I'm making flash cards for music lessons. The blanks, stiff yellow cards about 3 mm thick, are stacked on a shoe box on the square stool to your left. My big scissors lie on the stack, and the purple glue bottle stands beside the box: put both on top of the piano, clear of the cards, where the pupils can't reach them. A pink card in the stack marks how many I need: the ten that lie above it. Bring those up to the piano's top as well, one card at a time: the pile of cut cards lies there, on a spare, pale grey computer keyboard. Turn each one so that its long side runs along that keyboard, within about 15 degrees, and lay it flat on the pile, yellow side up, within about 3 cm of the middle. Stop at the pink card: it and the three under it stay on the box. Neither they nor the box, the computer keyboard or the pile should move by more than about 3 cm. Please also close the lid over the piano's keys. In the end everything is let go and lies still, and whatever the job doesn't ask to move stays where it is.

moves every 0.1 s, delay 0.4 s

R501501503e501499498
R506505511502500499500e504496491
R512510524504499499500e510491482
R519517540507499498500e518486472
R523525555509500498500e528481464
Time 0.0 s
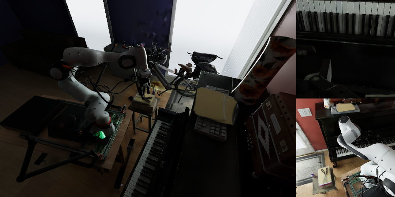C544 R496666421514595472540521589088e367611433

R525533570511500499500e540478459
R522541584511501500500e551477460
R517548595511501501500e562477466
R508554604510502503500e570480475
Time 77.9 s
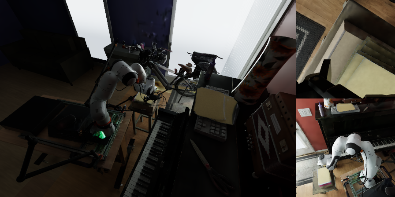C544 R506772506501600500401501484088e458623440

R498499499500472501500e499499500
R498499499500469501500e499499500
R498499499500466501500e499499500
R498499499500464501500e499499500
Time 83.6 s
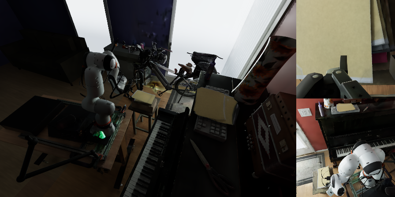C544 R454756526555581519459546421054e417608450

R496537512507507491500
R504534515507503490500
R514528518506501490500
R518523518506499491500
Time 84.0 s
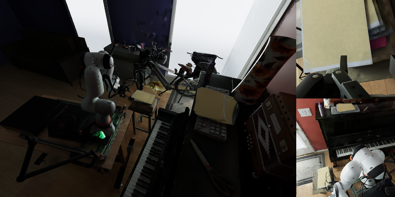C544 R446757527567572518456558432054e412610455

R518518518505498493500
R516514517505498495500
R514511516505498496500
R512509515504498497500
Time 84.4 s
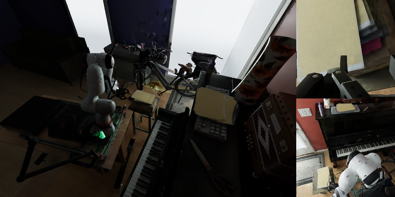C544 R448764526574565516458564436054e411615464

R510509514504498497500
R510509514504498498500
R510509514504498498500
R509509513504498498500
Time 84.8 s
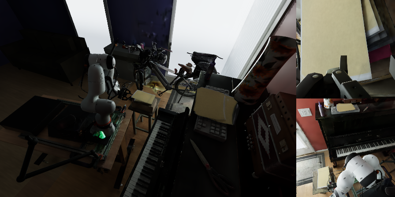C544 R453766528578560517462568437054e412618468

R506509512503498499500
R503510512503498499500
R502509512503498500500
R502509512503498500500
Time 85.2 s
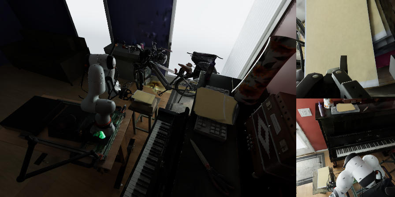C544 R455766528579558518463569438054e412619469

R502509512503498500500
R501509509
R500508506
R499505504
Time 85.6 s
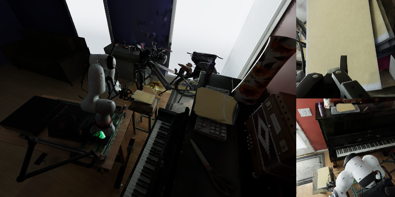C544 R456766529580558518464570438054e412620469

R498502502
R498499501
R498498500
R498498499
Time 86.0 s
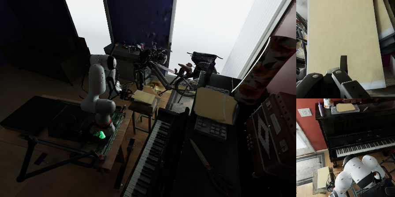C544 R457768531580557520465571439054e413621471

R499498499
R499498499
R499498499
R499498499
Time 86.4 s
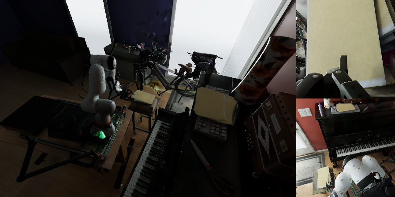C544 R457768532580557521465571439054e412622472

R500498499
R500498499
R500498498
R500498498
R500499498
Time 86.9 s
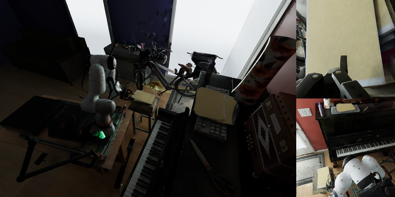C544 R457768532579557521465571439054e412622472

R500499497
R500500497
R500500497
hold
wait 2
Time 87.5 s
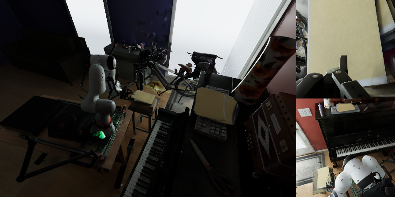C544 R457768532579557521465571439054e412622471

hold
hold
R500497500506504496490
R500494500513507492490
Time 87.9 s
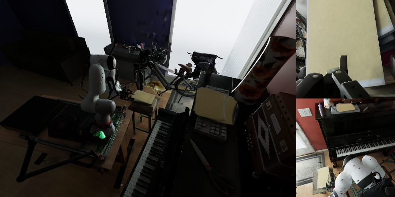C544 R457768531579557521465571439054e412622471

R501486500519509488472
R498482501522510486481
R499476502524509485462
R501472502525509485472
R506465502525509486477
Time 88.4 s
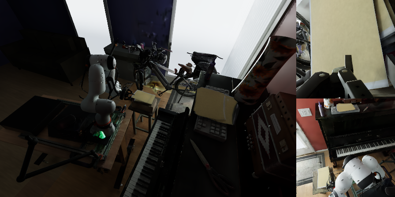C544 R457766531582554521464576445043e411622471

R509460502525509487486
R514453503523507489500
R518447504520506491500
R514459502514504493500
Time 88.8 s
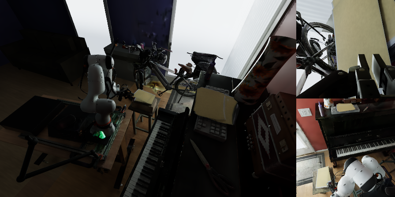C544 R458758532589537525471590468009e407622472

R508472500509502496500
R503485498505501497500
R501493498503500497500
R501496498502500497500
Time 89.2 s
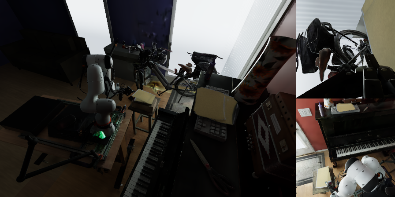C544 R462746533594523525479597489000e406620470

R501496499502500497500
R500497501
R498499502
R498500503
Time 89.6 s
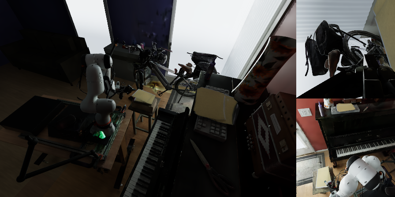C544 R464742533595521524480598494000e406618468

R498501502
R499502502
R499502501
R500502501
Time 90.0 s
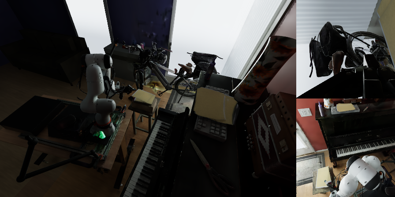C544 R464740533595519524482598496000e406618468

R500502501
hold
hold
hold
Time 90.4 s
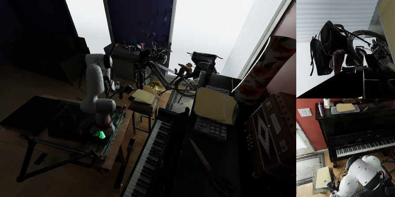C544 R464740533595519525482598496000e406618468

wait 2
R494507504498501507514
R488514505497501514513
R483521506495502520524
R482523505493503524515
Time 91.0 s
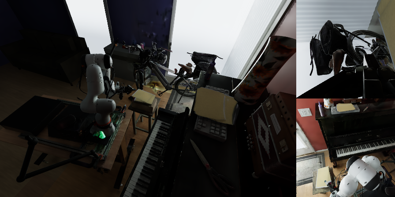C544 R464741533595518525482598495000e406618468

R481521504492504526525
R481519504492504526518
R480520504492504526522
R480522504492503526513
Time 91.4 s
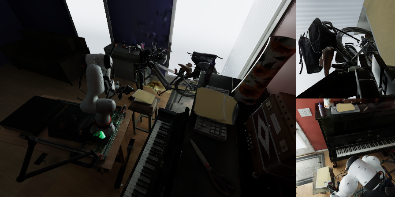C544 R460746535592528525472596494017e407618468

R482530502493502526513
R485536500494502524505
R489532499495502519500
R495529500497501508500
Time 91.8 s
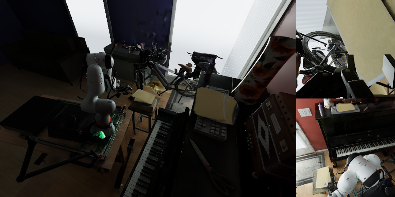C544 R454753537584551520450586490043e410616465

R499527503499500499500
R505522505500500494500
R512516507502500490500
R514511508502500490500
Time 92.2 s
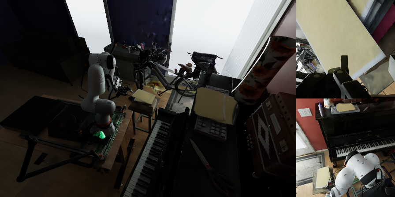C544 R451762536573566516435575487052e413617466

R510506508502500493500
R510503507502500495500
R510500506502500496500
R511499506502500496500
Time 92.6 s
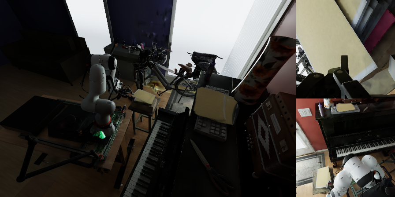C544 R453768536577562515439578487052e414622471

R512499505502500495500
R511500505502500495500
R510500504502499495500
R507500504501499497500
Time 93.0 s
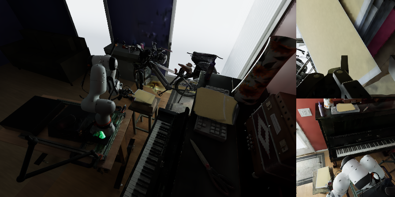C544 R456769537580558516444582488052e414625474

R505500503
R503499503
R502499503
R502499503
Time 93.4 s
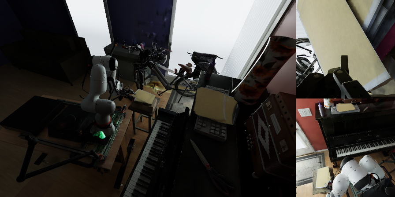C544 R459769537583554517447584489052e414626476

R502499503
R501499502
hold
hold
hold
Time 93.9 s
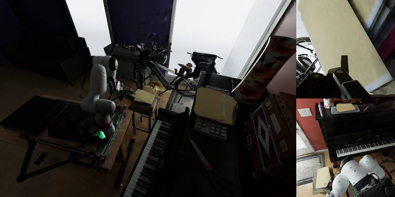C544 R460769538583553517448585489052e413627476

hold
hold
R498496500501500495489
R496492500502500490489
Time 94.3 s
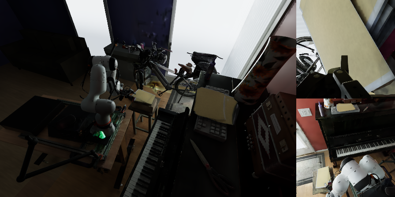C544 R460769538583552517449585489052e413627476

R496486500503500485477
R496482500504500483486
R500479500504501482472
R505477500503501483481
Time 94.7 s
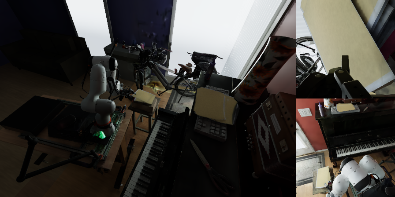C544 R460768538584551517450586490046e412627477

R511475500503501485473
R514474500502502487479
R518467501502502490489
R519463501501501493495
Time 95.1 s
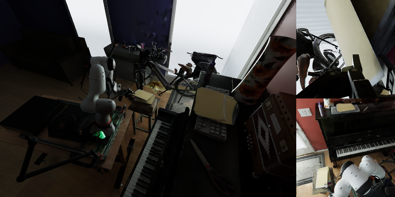C544 R459763539592535520466594493024e407629479

R521454501500501496500
R522445500
R516454497
R510468493
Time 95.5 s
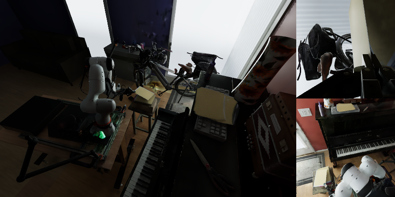C544 R463755540595522520479598496004e405629479

R504484490497500501496
R501493489496500501496
R501497490496500501496
R501497491496500501496
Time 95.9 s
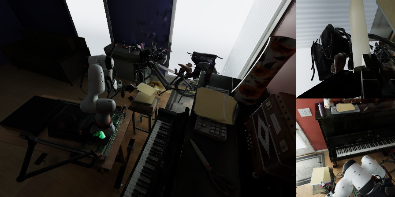C544 R469743543596517520483598499004e406625475

R501496493497500501496
R500496496
R500497498
hold
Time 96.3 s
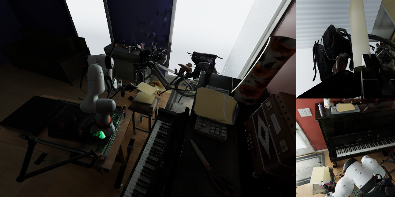C544 R469741541596517520483599498004e407623473

hold
R499503501
R499503501
R500502501
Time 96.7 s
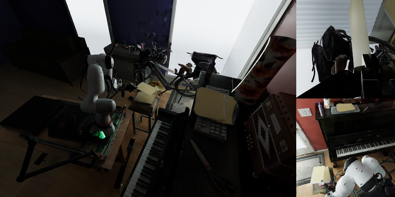C544 R470740540596518520483598496004e407621472

R500502501
R500502501
hold
hold
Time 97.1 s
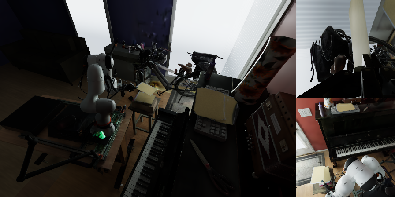C544 R469740540596518520482598496004e408621471

hold
R512487484500505500496
R523472467500511499496
R532458451500516499496
R536445441500519499496
R536439436500520498496
R523453451500515499496
R522454449499515499496
R523454446499516498496
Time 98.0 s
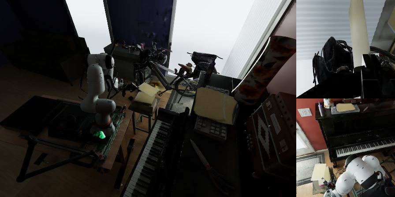C544 R476735533598518511482598498004e410618467

R528449439499519498496
R531445435499520498496
R532443434500520499496
R531443433500520499496
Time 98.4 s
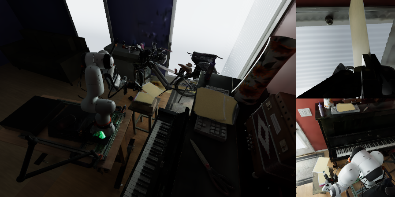C544 R485722520598518496482598501004e412610456

R530444433500521499496
R529445434500521499496
R528445436499521500496
R527444439499521500496
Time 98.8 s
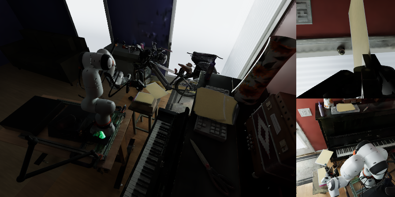C544 R496708504597515479485599503004e414605444

R526442442500521501496
R526438448500522501496
R526435453501522501496
R525433458501522502496
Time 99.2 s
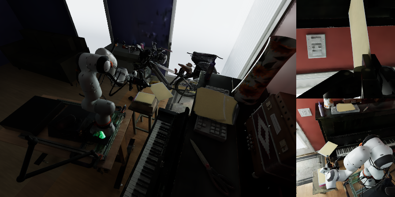C544 R508692487591513461488599505004e414602432

R525433461501523502496
R525434463500523502496
R525435464500523502496
R525436466501523502496
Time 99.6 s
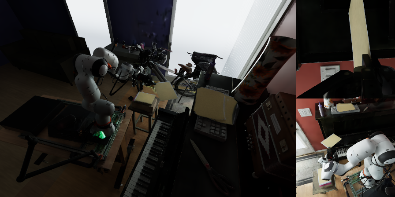C544 R517674472582512444491599507004e413600423

R525437467501523503496
R526438469501523503496
R526438471500524503496
R527439473500524502496
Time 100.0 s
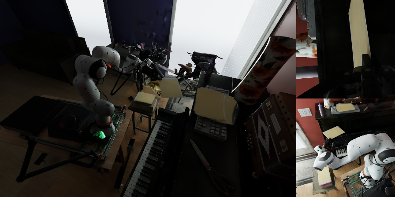C544 R527652460569512429493599509004e414600420

R528440475500524502496
R529442475501524502496
R530443475501524503496
R535450471502521503496
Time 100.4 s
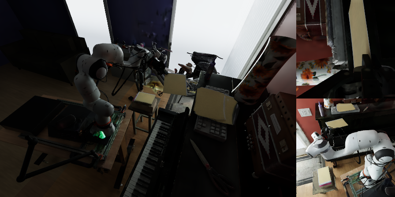C544 R535631448554512417495599511004e416601422

R539457467502519502496
R538473468503514502496
R536487472503509502496
R536496476504505502496
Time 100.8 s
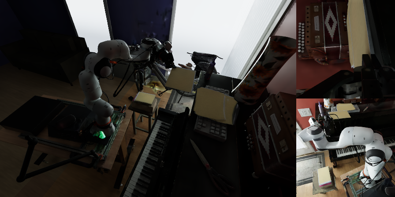C544 R545612437537512408497599511004e424603430

R528500485503502501496
R528502484504500501496
R529504482504499501496
R532506477504499501496
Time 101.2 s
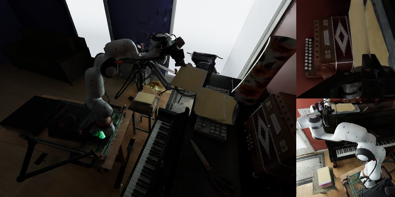C544 R555602423525513404497599512004e433607436

R527506481504499501496
R528506480504499501496
R529507480504498501496
R532507477504498501496
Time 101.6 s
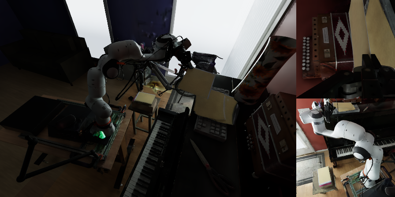C544 R564602415525514404497599514004e437608436

R528506481503498501496
R529506480503498501496
R531506479503498501496
R534507476504498501496
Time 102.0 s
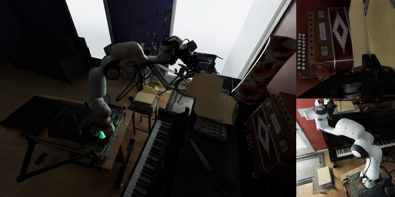C544 R571603406527516405496599515004e440610434

R529506482503498501496
R521511492
R513517502
R508523509
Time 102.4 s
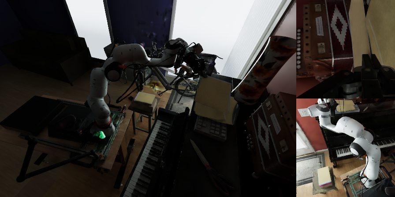C544 R579604396529518406495598517004e444611433

R506527510501500499496
R504527509
R502525509
R502516507504498505514
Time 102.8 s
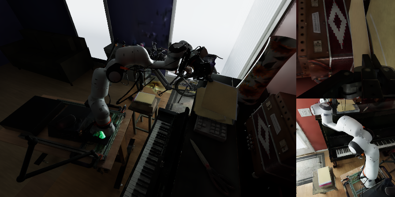C544 R584607390530518406493598517004e447613432

R502509506507497512514
R503507505510495518526
R505505504512494521517
R508504504513493522518
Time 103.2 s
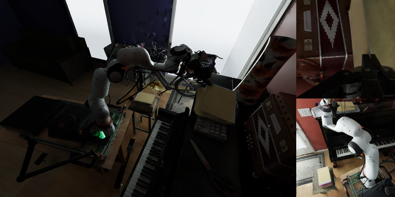C544 R585613391529518406492598517004e448613432

R510506506513492523513
R511506509511492521508
R510507512509493518500
R504507520506496512500
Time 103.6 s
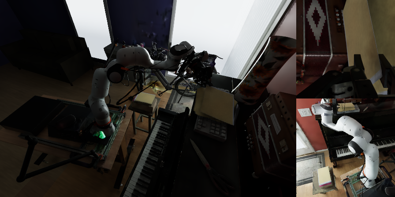C544 R585615389529530409475594523027e449613431

R497507527504499507500
R491505536503501504510
R487502541502501503510
R477498543502500501524
